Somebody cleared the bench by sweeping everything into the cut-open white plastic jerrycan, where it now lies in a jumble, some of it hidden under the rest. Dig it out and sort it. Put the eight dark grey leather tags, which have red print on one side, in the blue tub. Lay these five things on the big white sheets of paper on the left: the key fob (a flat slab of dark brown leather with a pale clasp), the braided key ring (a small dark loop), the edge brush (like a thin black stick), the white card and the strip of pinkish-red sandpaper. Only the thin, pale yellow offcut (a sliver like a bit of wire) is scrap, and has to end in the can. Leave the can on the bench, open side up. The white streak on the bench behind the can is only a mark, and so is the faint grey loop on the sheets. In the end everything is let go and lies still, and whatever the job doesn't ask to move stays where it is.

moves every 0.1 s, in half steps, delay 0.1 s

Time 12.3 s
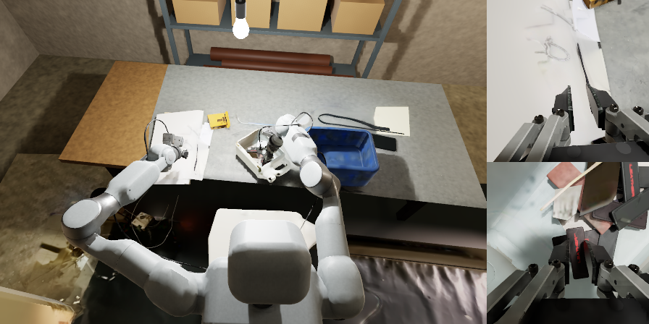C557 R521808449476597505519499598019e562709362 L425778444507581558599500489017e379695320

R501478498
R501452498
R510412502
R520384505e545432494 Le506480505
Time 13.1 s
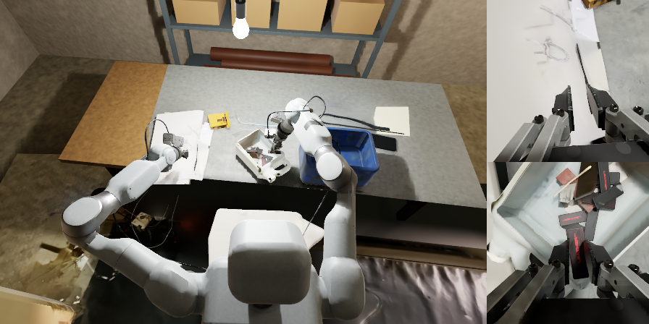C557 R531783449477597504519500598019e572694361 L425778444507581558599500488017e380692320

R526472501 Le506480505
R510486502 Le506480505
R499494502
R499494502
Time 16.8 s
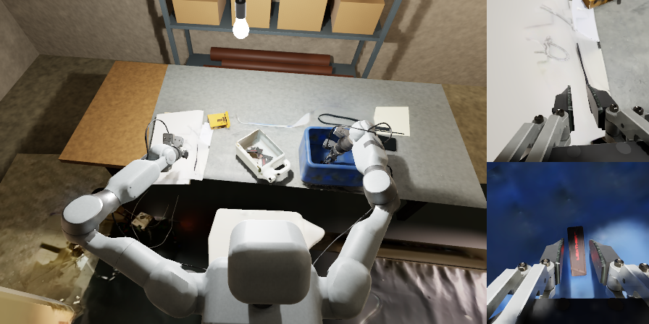C557 R598803445477596514552500585032e607704348 L425778444507581558599500488017e381690321

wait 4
R493470501502504501500
R487440501501508503500
R476398504501510503500
R468378503501512503500
R463366505503514503500
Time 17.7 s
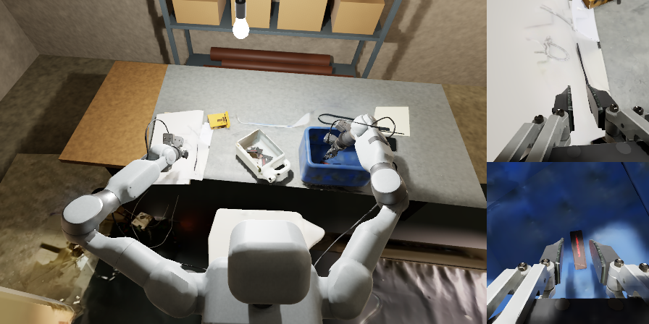C557 R596789445477596516558500581032e611696345 L425778444507581558599500488017e381690321

R463366503502514505500
R453370503502514505500
R446372504503516503500
R416404506503518503500
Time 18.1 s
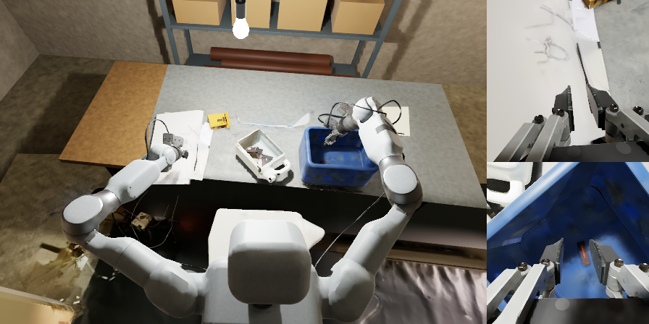C557 R588763446476595520568502573032e610682341 L425778444507581558599500488017e381690321

R397434508502522501500
R392496501499526497500e375380505
R392532501500530496500e380416507
R392566497499530497500e404454513
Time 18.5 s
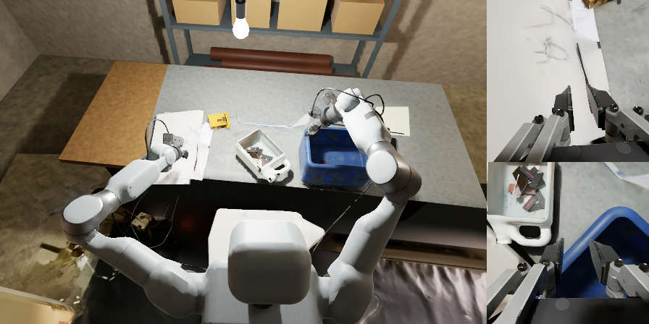C557 R565752450475593527579504562032e595662341 L425778444507581558599500488017e381690321

R389578493498526499500
R392578495499526502500
R382580495500526504500
R381580496501524503500
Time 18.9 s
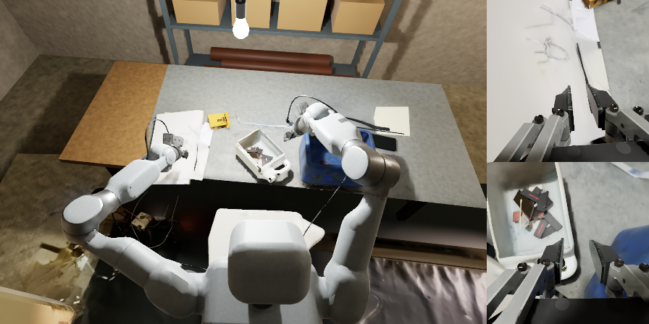C557 R543765451481592533590504542032e581659345 L425778444507581558599500488017e381690321

R387578497501524503500
R410562499501518503500e494556532
R432548495499512502500e519560531
R460524497499508506500
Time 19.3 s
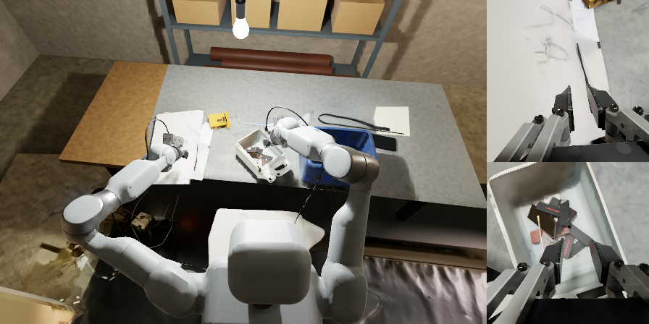C557 R524779452486591538596503528032e573665351 L425778444507581558599500488017e381690321

R480506500
hold
hold
hold
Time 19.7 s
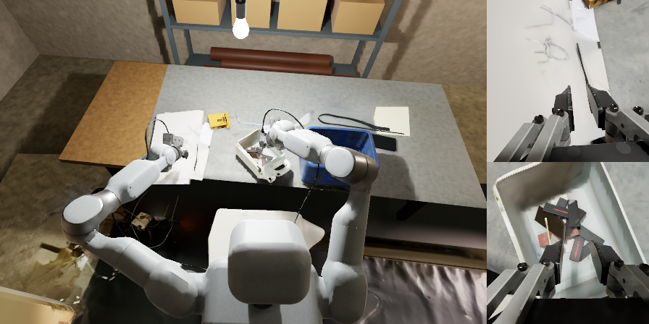C557 R520780451485591538597505526032e575670353 L425778444507581558599500488017e381690321

R494526513
R490552526
R484576535499498502500e503594537
R485582542e506610536
R484580539498500505500
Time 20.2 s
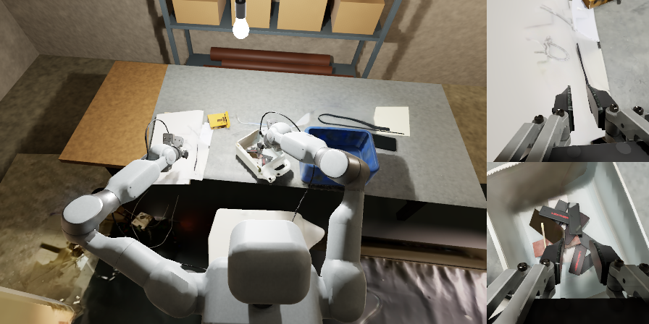C557 R518791457485591538596505527032e573680357 L425778444507581558599500488017e381690321

R483576536
R488554525
R499538513e497546507
R502516505e508530501
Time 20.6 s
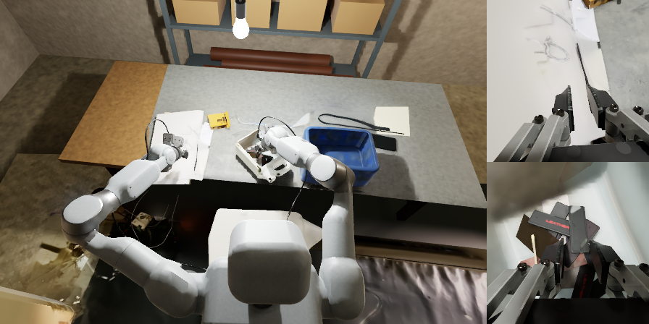C557 R516804462483591537596507528032e570695361 L425778444507581558599500488017e381690321

R497508501
R499502502500500500468
R500502500500500500468
R498502499500500500478
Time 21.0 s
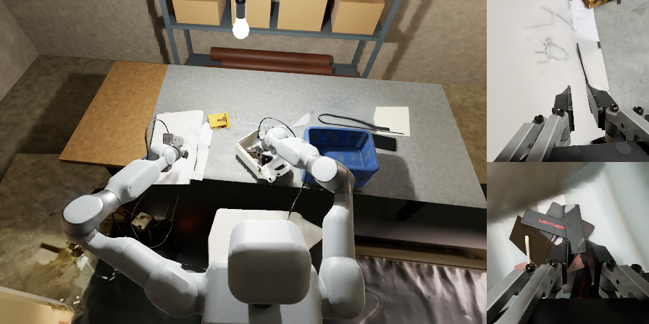C557 R516806463483591538596507527022e571698361 L425778444507581558599500488017e381690321

R498502499500500500479
R498502499500500500479
hold
R498476499
R498452499
R506416492
